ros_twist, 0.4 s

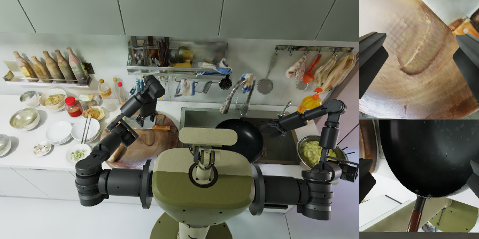R 419 -368 415, 7 66 -75, -5 -75 -66, 78. L 488 297 374, 2 17 -98, 65 -75 -12, 58. Camera -300 51 1392, 63 4 -78, 6 -100 -1

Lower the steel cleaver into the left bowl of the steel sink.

right_twist: {linear: {x: 0.000, y: 0.000, z: 0.000}, angular: {x: 0.00, y: 0.00, z: 0.00}}
right_gripper: {position: 0.078}
left_twist: {linear: {x: 0.077, y: -0.089, z: 0.017}, angular: {x: 0.04, y: -0.22, z: 1.37}}
left_gripper: {position: 0.061}
